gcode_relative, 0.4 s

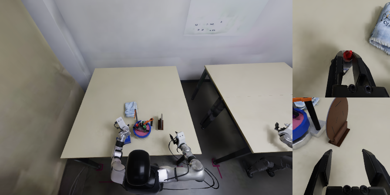R 287 -247 134, 86 35 -36, 37 -93 -1, 48. L 416 207 81, 71 45 -54, 53 -85 -1, 16. Camera -65 -41 1072, 62 1 -79, 0 -100 -2

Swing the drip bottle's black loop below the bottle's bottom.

T1 G91 G1 X0.0 Y0.0 Z0.0 A0.0 B0.0 C0.0 S48.8
T2 G91 G1 X-3.0 Y1.9 Z42.3 A3.4 B-0.1 C-7.6 S0.0
